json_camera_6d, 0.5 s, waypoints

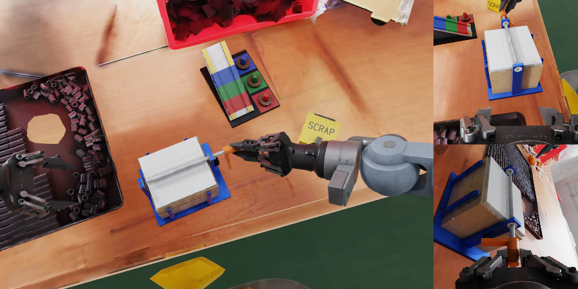R 39 9 763, -88 -10 47, -22 -79 -58, 17. L -267 76 682, 63 13 77, 23 91 -34, 69. Camera 837, 0 -35 -94
{"right": {"position": [0.039, 0.009, 0.763], "rotation": [-0.425, 0.608, -0.671, -0.216, -0.787, -0.578], "gripper": 0.017}, "left": {"position": [-0.267, 0.076, 0.682], "rotation": [0.745, -0.392, -0.540, 0.231, 0.911, -0.343], "gripper": 0.069}}

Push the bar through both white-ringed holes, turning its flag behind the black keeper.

{"right": {"position": [0.031, 0.012, 0.761], "rotation": [-0.428, 0.605, -0.672, -0.215, -0.790, -0.575], "gripper": 0.000}, "left": {"position": [-0.267, 0.076, 0.682], "rotation": [0.744, -0.392, -0.540, 0.231, 0.911, -0.343], "gripper": 0.070}}
